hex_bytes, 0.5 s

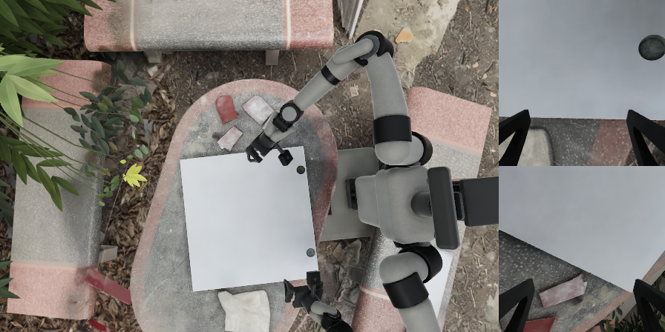R 31 1262 126, -33 88 -34, -59 -48 -65, 89. L 172 1275 -341, -32 84 43, 94 34 3, 89. Camera 1390, 0 100 6, 100 0 0

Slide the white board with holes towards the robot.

61685F9ED45395E29502957D9408DC9EBA678F202A
